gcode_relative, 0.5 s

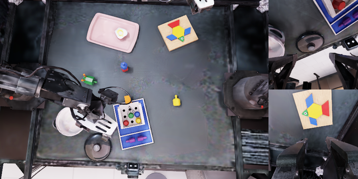R 277 -184 190, 0 -5 -100, 96 28 -1, 33. L -175 134 110, -47 0 -88, -38 -90 20, 68. Camera -104 4 708, 15 1 -99, 4 -100 0

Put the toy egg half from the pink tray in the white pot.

T1 G91 G1 X0.8 Y-1.3 Z1.0 A0.1 B-0.1 C-0.1 S33.3
T2 G91 G1 X71.6 Y-9.6 Z7.2 A-7.1 B-5.6 C-8.8 S68.8
